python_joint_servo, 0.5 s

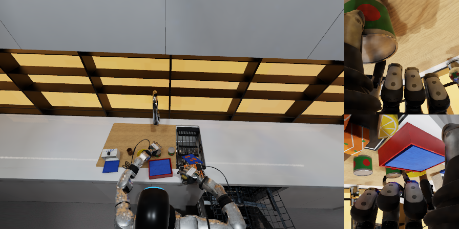R joints 0 -93 14 -18 -1 -33 -3, 242 -124 119, -1 54 -84, -74 -57 -36, 57, tips -11 -60 143, -11 -133 145, 3 -82 91, 19 -84 92, 32 -91 84. L joints -68 31 -56 44 41 -12 -17, 456 53 40, 15 -9 -98, 85 -50 18, 52, tips -7 70 140, -6 136 142, 6 89 85, 19 95 85, 32 100 78. Camera -66 -42 963, 71 -1 -71, 1 -100 3
right.servo_j([-0.006, -1.623, 0.239, -0.306, -0.009, -0.571, -0.050])
right.gripper.move(0.057)
right.move_thumb(-0.011, -0.060, 0.143)
right.move_index(-0.011, -0.133, 0.145)
right.move_middle(0.003, -0.082, 0.091)
right.move_ring(0.019, -0.084, 0.092)
right.move_little(0.032, -0.091, 0.084)
left.servo_j([-1.193, 0.540, -0.984, 0.776, 0.721, -0.214, -0.300])
left.gripper.move(0.052)
left.move_thumb(-0.007, 0.070, 0.140)
left.move_index(-0.006, 0.136, 0.142)
left.move_middle(0.006, 0.089, 0.085)
left.move_ring(0.019, 0.095, 0.085)
left.move_little(0.032, 0.100, 0.078)

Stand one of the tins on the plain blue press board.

right.gripper.move(0.059)
right.move_thumb(-0.011, -0.061, 0.143)
right.move_index(-0.010, -0.132, 0.145)
right.move_little(0.032, -0.091, 0.085)
left.servo_j([-1.245, 0.595, -0.942, 0.670, 0.677, -0.209, -0.440])
left.gripper.move(0.037)
left.move_ring(0.019, 0.095, 0.084)
